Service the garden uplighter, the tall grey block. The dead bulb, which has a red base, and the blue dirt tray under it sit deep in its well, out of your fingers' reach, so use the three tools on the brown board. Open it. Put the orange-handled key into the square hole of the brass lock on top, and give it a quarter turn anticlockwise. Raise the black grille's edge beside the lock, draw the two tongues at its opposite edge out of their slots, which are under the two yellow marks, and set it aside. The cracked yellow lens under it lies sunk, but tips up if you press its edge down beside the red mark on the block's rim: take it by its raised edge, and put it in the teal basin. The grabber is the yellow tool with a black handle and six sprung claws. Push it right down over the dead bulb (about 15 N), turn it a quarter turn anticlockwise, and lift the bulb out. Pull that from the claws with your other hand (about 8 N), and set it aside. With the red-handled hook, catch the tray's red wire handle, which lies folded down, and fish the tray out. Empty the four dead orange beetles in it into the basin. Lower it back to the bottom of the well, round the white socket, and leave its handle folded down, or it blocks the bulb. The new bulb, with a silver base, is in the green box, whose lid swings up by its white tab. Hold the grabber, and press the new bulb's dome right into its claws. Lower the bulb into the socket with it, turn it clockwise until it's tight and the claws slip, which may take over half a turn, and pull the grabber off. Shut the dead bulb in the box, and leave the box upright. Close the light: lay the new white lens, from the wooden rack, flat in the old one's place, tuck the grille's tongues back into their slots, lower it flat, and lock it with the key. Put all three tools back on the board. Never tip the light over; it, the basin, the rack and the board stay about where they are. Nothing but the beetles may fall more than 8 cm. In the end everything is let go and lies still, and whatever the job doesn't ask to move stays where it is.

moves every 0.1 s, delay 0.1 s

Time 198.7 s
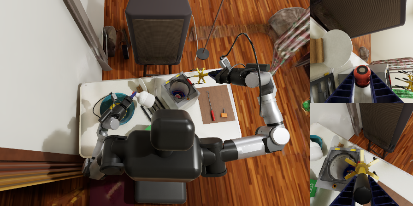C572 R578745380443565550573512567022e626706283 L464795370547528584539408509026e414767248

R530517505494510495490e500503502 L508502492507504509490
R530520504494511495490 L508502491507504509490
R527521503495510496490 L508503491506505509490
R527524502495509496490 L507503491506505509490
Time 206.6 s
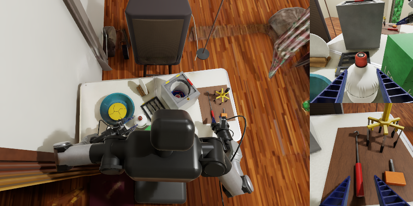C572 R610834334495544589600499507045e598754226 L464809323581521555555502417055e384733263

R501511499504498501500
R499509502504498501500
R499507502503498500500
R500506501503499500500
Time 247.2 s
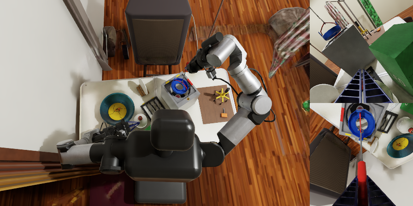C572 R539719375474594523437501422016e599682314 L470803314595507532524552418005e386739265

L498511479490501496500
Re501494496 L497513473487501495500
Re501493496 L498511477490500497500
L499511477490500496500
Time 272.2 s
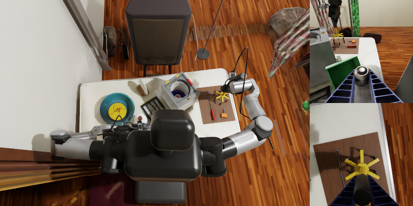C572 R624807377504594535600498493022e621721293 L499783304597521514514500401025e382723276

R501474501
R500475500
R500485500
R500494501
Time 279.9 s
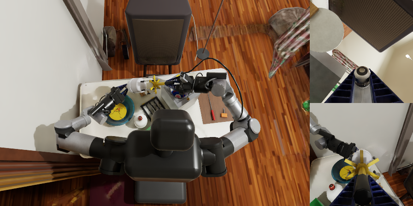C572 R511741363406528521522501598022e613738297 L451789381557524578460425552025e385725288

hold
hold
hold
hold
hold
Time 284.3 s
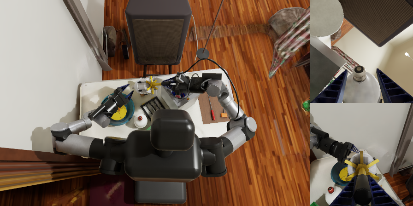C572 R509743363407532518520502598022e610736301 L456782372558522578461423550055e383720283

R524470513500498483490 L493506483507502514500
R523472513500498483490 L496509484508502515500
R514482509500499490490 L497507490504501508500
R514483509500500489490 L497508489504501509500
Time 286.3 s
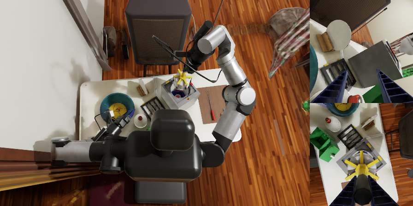C572 R535724374466594503509500600022e586684323 L459796340553521582559422482055e382727268

R501499501e501490495 L502513481508503515500
R501499501e502488494 L500514481508503516500
R504499503 L500515480507502516500
R502499502 L501515480508502516500
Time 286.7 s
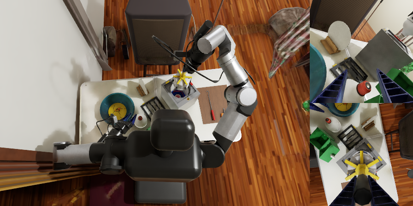C572 R535724374466594503509500600022e586682321 L461799333552520583574441468055e384731263

R502498501 L501515480508503515500
R501498501 L501515481507503515500
L501515481507503516500
Re501492496 L502515482508502516500
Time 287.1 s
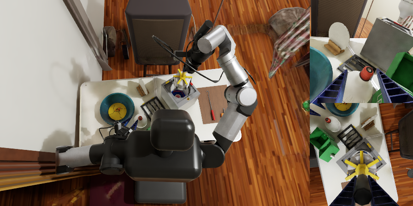C572 R535724374466594503509500600022e586681321 L462803326551519584583464457055e385735258

Re501492496 L501515483508502515500
R504499502 L500511488503501509500
R502499501 L500511491503502510500
R501499501 L502511491506503513500
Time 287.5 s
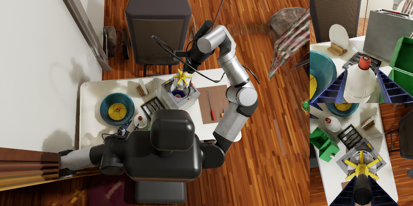C572 R535724374466594503509500600022e586679320 L463806321551518584586485451055e388739254

R501499501 L501510493504501509500
R501499501 L500508498502500506500
R501499501 L501506502502501505500
R501499501 L501507502501501504500
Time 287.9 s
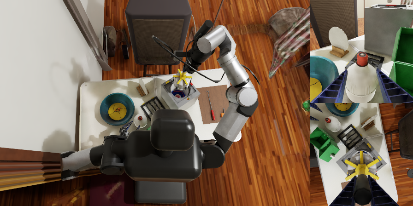C572 R535724374466594503509500600022e586679320 L465808319551518584586498449055e389741252

L501506503501501504500
L502506503501501505500
L501507503501500505500
Re500495497 L500506501
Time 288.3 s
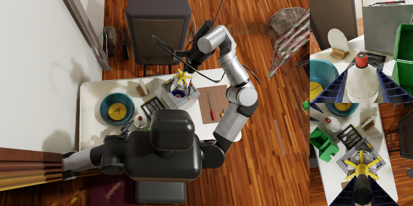C572 R535724374466594504509499600022e586679320 L466809321551518584585505448055e390743252

Re500495497 L499505499
R502500501 L498505499
L498505499
L498504498
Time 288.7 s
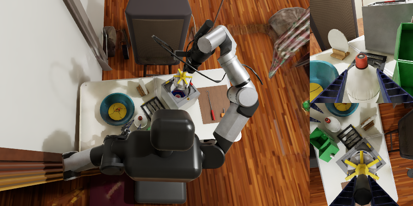C572 R535724374466594504509499600022e586678320 L467809321550518585585506448055e391743252

L498504498
L498504498
L498504498
L498504498
L499504499
L499503499
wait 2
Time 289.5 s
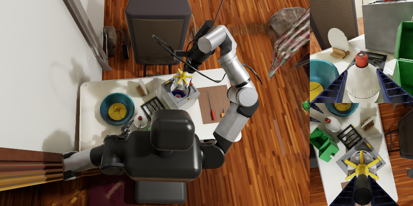C572 R536724374466594504509499600022e586678320 L466810321550518584585506448055e391743252

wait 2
R499515500500500499490
R498530500500500498490
R499526499
R500524498499498498490
R499531500500496499490
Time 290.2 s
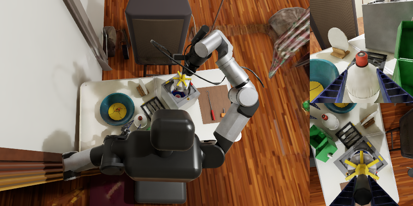C572 R535732374468595504509499600022e588681320 L466810321550519584585506448055e391744252

R500525498499496499490
R501525498499496499490 L505502508
R500531499500493500490 L510503517499500499500
R501525498499495500490 L507499515
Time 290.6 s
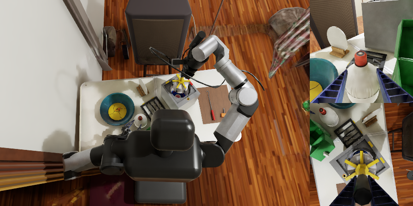C572 R535743375469595502502499600022e590685321 L467811323550520584585505448055e391745252

R500524498499496500490 L506498512e505506496
R499531499500493500490 L507501512e506507495
R501525497499495499490 L504499509
R499525497499495500490e502519504 L503501509
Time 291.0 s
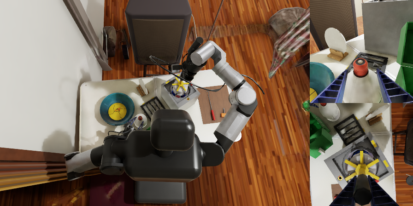C572 R536754374469595499494499600022e592691322 L470812327551519584585505448055e393748251

R498531499500493500490e502524505 L506501513
R499525496499495500490 L504500510
R498518497499497501490 L501499504501500500460
R498521499500496501490 L500499501500500500460e503501493
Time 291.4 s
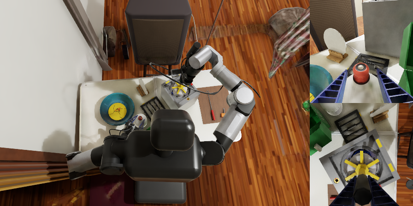C572 R536764374470595497487499599022e592697323 L472812330550519584585505448048e394749252

R499521498 L501498501500500499460e503501492
R499516498 L500498501500500499476
R499513499e500513502 L500498502501500500476
R498513498e500515502 L500498502501500500476
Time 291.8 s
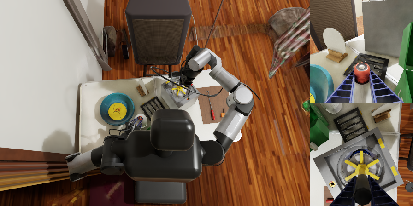C572 R536771375470595496484499599022e593701324 L472813330551520584585504448026e395749250

R497512497 L500490502
R498510498 L500484502
R498508499 L500483501e499492488
R498505499 L500489501e502496487
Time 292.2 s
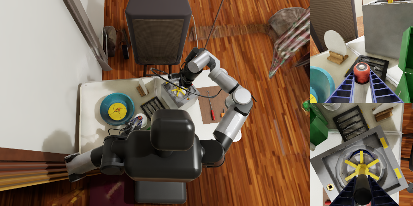C572 R536775374469595496485499599022e593704324 L472809330551520584585505447026e394748249

R498504499 L500490502
R499505499 L500489502
R499505499 L500490501
R498504499 L500492501
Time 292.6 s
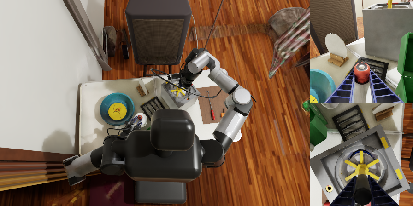C572 R536776374469595496485499599022e593706324 L472806331551519584585504448026e394746245

R498504499e499509501 L500492501e503498490
R498505499e499510501 L500491501e504498487
R498504499 L500491502
R498502499 L500493502
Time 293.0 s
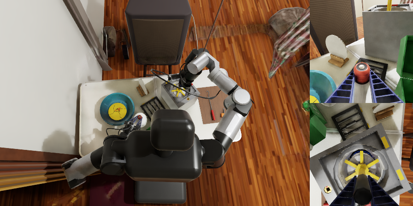C572 R536777374469595496484499599022e593707324 L472804330551520584585504447026e394745243

R498502499 L500496502
R499502499 L500497501
R499502499 L500497501
R499502499 L500497501
R499502499 L500498502
R499502499 L500498502
R500502499 L500498501
R500502499 L500498502
L500498502
L500498501
L500498501
L500498502
L500498502
R500501500500508500490 L500498501
R500501500500516500490 L500498501
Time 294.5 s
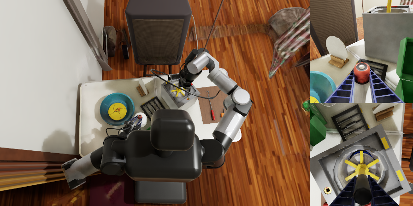C572 R536778374469595497487499599022e594708324 L472803330551519584585504448026e394745242

R500501500500518500490 L500498502
R500500500500518500490 L500498502
R501499500500518500490 L502486500501507500490e492488502
R501499501500517500490 L504474498501513501490e480474513
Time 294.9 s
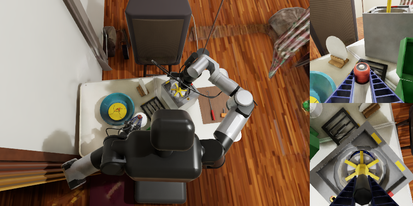C572 R536778375469595507518499598022e597707322 L473801330555520582583503444026e392741245

R501499501501517500490 L506470496502516501490
R501499501501518500490 L511470494501517500490
R501499501501518500490e504503498 L512473492501518500490
R501499501501517500490e503504498 L513475491501518499490
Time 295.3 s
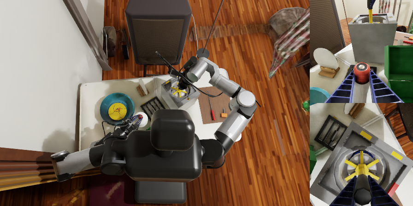C572 R536778376472595515541498591022e598706321 L475792327570520569569504428026e385730254

R501499501500517500490 L513479490500518499490
R501499501500518500490 L514480489500518499490
R502499501501518500490 L515483488501518500490
R502499500501517500490 L516486486500517500490
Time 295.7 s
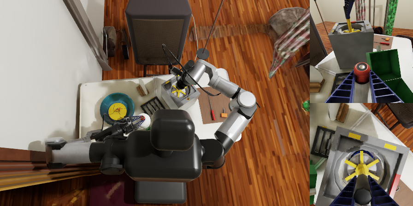C572 R537778377476595522565498576022e599707321 L480784322586520548548503412026e381719268

R502499501500518500490 L519489483499517499490
R502499501500518500490 L521491481500518499490
R501499500501516500490 L521495481500516500490
R501499499501513499490 L519499482500514500490
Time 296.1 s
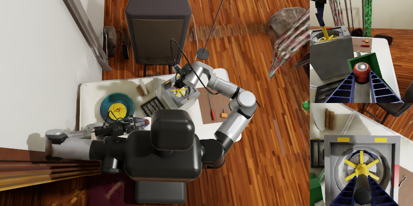C572 R537778377483594529583498556022e598706321 L488780314595520524525501403026e381715276

R501499499500510499490 L518498484500511499490
R501499500500508500490 L513501488500508500490
R501499500500507500490 L510504490500506500490
R500499499500505500490 L509504493500505499490
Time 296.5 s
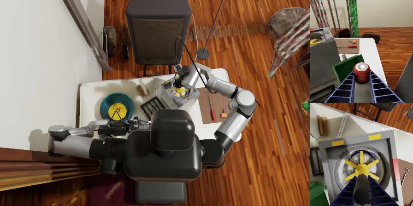C572 R538778378487594532591498542022e597706322 L494781307597520510510500401026e382718280

R500499499500504499490e498504501 L507504495500504500490
R500499499500504499490e498505502 L506502495500503500490
R500499500500503500490 L505502496500503500490
R500499500500503500490 L504502496500503499490
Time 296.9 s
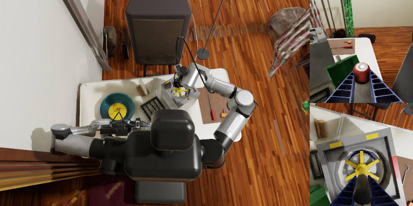C572 R538778378490594532593498537022e597707322 L496783305598520505505499400026e383720282

L504501497500503499490
R501499499500502500490 L504501496
R501499499500503500490 L504500497500502500490
L502500498
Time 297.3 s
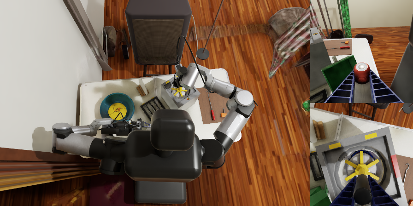C572 R538778378491594533594498533022e596707322 L497784303598520502502499400026e384722284

hold
hold
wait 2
R501499500500508500490
R501499501500516500490
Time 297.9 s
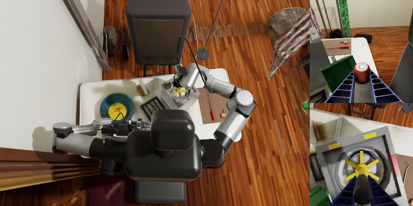C572 R538778377492594533596498530022e596707322 L498784303598520501501499400026e384722284

R501500501501518500490
R502500501501518500490
R502500501500518500490
R502500501500518500490
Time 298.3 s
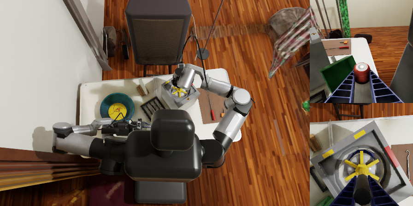C572 R539778377501594535600498503022e593707324 L498784303598520501501499400026e384722284

R503500501501518500490
R502500501501518500490
R502500501501518500490
R502500500500519500490
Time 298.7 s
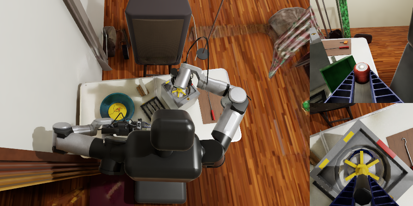C572 R540778377510594534597498476022e589707326 L498784303598520501501499400026e384722284

R502500500500519500490
R502500500501518500490
R503500500501518500490
R503500500500518501490
